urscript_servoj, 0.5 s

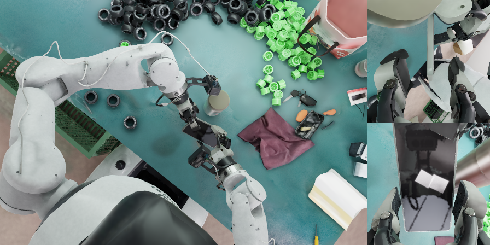R joints -83 -49 52 -113 -96 -32 7, 318 -4 156, 32 83 -45, 89 -11 44, 76. L joints 44 -49 -37 -99 -6 8 -73, 321 56 203, -22 -65 -73, -41 -62 67, 51. Camera 255 45 1212, 4 3 -100, 62 -79 0
servoj([-1.4538, -0.8591, 0.9098, -1.9689, -1.6687, -0.5654, 0.1211]) # right
rq_move(94) # right
servoj([0.7693, -0.8589, -0.6398, -1.7294, -0.1125, 0.1368, -1.2792]) # left
rq_move(147) # left

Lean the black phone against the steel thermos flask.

servoj([-1.4531, -0.8591, 0.9099, -1.9690, -1.6681, -0.5654, 0.1202]) # right
rq_move(161) # right
servoj([0.7340, -0.8507, -0.5702, -1.7232, -0.1389, 0.1324, -1.2315]) # left
rq_move(149) # left
